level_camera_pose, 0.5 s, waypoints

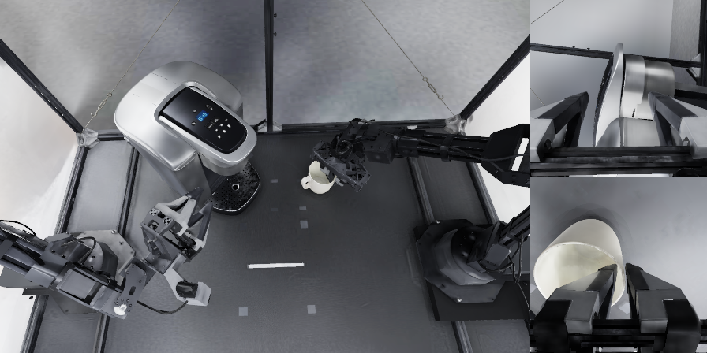R 176 765 360, 0 100 0, 74 0 -68, 7. L -125 543 213, 55 1 84, 11 99 -8, 59. Camera 841, -1 90 44, 100 2 0
R544691340500600500574500432007 L469636303555501584511599492059

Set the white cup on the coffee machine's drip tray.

R544688340500600499574500432000 L469636303555501584511599492060
